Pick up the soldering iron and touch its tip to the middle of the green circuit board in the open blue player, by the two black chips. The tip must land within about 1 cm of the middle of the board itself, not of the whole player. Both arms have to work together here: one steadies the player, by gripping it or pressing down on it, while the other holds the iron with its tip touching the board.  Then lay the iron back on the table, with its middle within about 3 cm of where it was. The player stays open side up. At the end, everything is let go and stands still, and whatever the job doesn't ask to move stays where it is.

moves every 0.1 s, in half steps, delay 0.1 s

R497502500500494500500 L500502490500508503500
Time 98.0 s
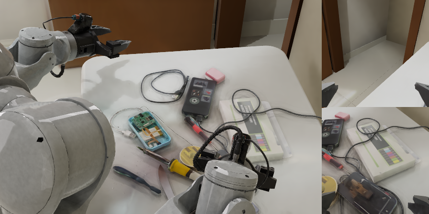C544 R538678395524560576594504467079e462661301 L472678507569530566570497429079e378669401

R496504502500488500500 L502504481499514507500
R494508501498474499495 L501510467501528514493
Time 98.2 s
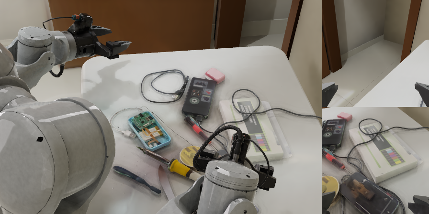C544 R537678396522560577595504470079e464660300 L472678506571531564567497426079e377669402

R492510501498464499495 L505510453502540517493
R493512499497460497493 L501514449502542520490
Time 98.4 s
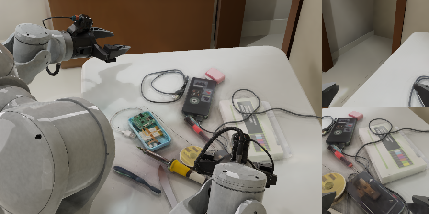C544 R536678396513559579598504481076e468659298 L473679501576534555558501418075e372668405

R493512502497458497495 L503512446502544520494
R493512502500458497494 L505512447501544521491
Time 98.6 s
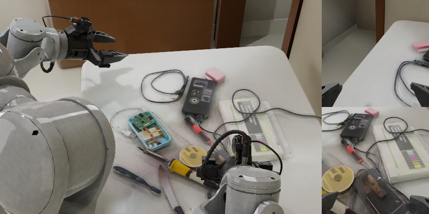C544 R534679396501560580600503496072e475657296 L473681495582540542544504410069e366665410

R493512502500460497500 L504512449501542521494
R492512504498460499494 L504512449502544520491
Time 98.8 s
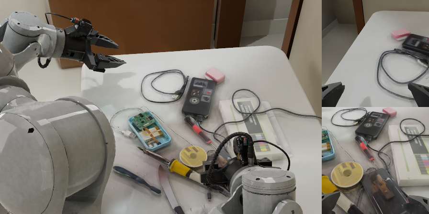C544 R533681396489560579599502511069e482655295 L474682489584546528528507404064e362662416

R491510505498458499495 L502512450502544520493
R492510504497458497493e584460502 L504512451502544520491
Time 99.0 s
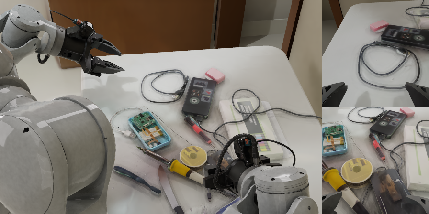C544 R532682396478560577596502527065e489652295 L474683483584552514512508401058e359659422

R493510505497458497495e586452503 L505514450502544520494
R493514502497456497494 L504514451502544520491
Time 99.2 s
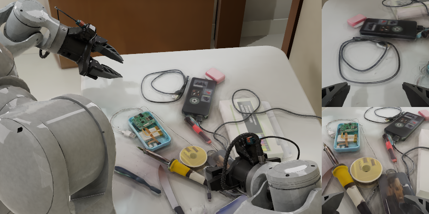C544 R530683397466560572591502541061e497649295 L474684477582558501495509401052e359655428

R492512504500458497500 L502512450502544520493
R493510505500458497494e572458529 L503512453502542520491
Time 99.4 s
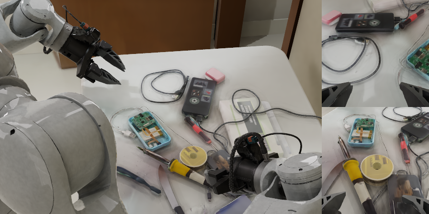C544 R529684397456561565583501555057e505645297 L475686472576563488478508403047e360652434

R492508506498458499495e574452533 L504512451502542520494
R494512501495460496494 L504512451502544520491
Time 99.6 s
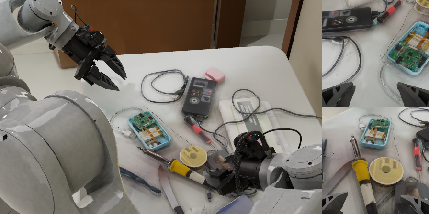C544 R527685397446561558574501568054e511642300 L475687466569569476462506408041e363649439

R493508505498460496500 L505512453502544520494
R498504506501470498500 L505508465501532514494
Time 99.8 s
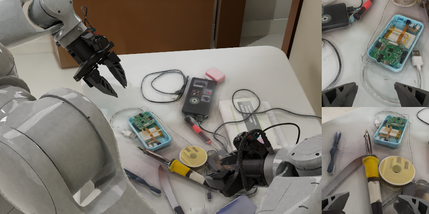C544 R526687397438562548562501578050e517639305 L475689461559573466447503415036e367647443

R501500508501482498500e532474524 L505504475501520508500
R503500503498492499500e521478507 L502504488502510504500e508482519
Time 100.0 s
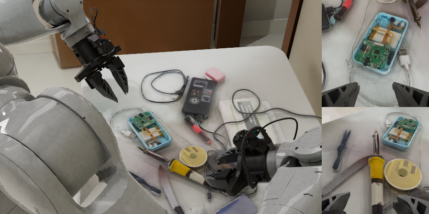C544 R526687397434562543555500584049e520638309 L475689457552576461439501421033e371645446

R504500501 L503500497e500484513
L496502505
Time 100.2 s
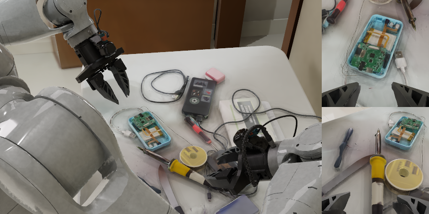C544 R526687398434563541553501585049e522636310 L476689456550576459436500423032e372644447

hold
hold
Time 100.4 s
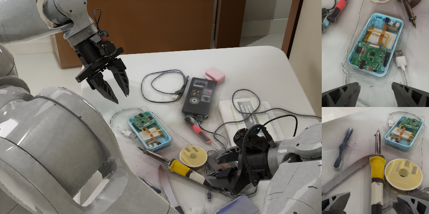C544 R526687398434563541553501585049e522636310 L476690456550577459436501423032e372643448

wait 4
R496510502500500500495 L507504498
R493518505500500500495 L514508493
R488540511500500500488 L535518480
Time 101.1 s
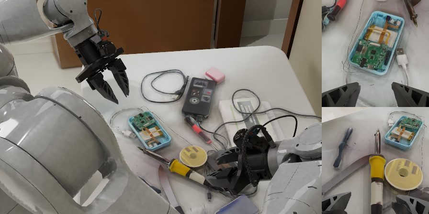C544 R526688398434563541553501585046e522637310 L476690456550577460436501423032e373643448

R483556517501502498490e505498507 L550526471497502500500
R479554516502502501493e509490505 L549528468e542500506
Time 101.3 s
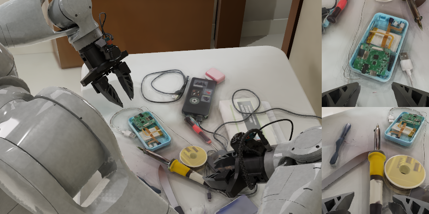C544 R524693400434563542553500585039e521638311 L480692454550577460436501423032e375644448

R479546506 L543528476500504500500e533498507
R482534509 L525528482
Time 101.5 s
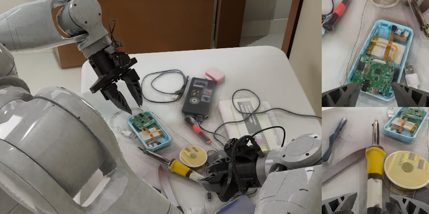C544 R522698401434563542554500584035e522637311 L485695451549577459436500423032e379645448

R483528512 L518526484
R490520510e508492506 L509520492
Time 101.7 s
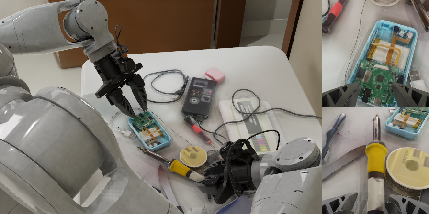C544 R521701402434563542554500584034e522638312 L487698450549577459435501424032e382645448

R492514506e512486505 L505516491
R498506499 L502508494
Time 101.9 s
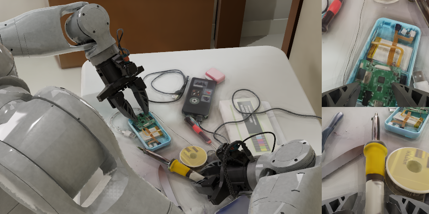C544 R519703403434562542554500584034e522638313 L488700450549577459435501424032e382646447

L502504494
L503500497
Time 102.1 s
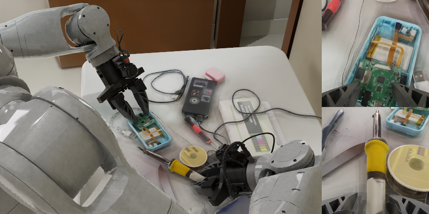C544 R519703402434562541553500585034e523637313 L488700449549577459435500424032e382646447

L503500497
hold
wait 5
